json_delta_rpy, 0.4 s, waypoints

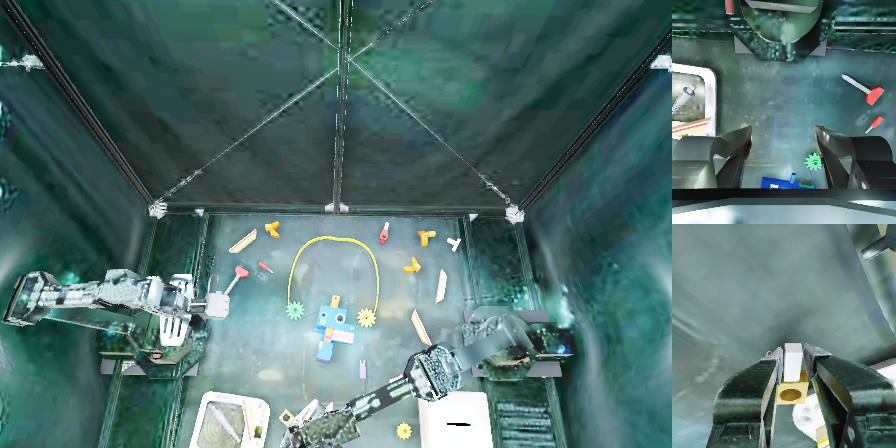R -221 97 38, 5 17 -98, -81 58 6, 12. L 2 336 273, 1 -8 -100, 100 2 1, 52. Camera -226 20 1231, 44 -2 -90, 1 -100 2

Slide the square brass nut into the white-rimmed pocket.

{"right": {"position": {"x": 7.1, "y": 2.6, "z": 17.6}, "rotation": {"roll": 5.2, "pitch": 3.2, "yaw": -5.8}, "grip": 0.00}, "left": {"position": {"x": 0.0, "y": 0.1, "z": 0.0}}}
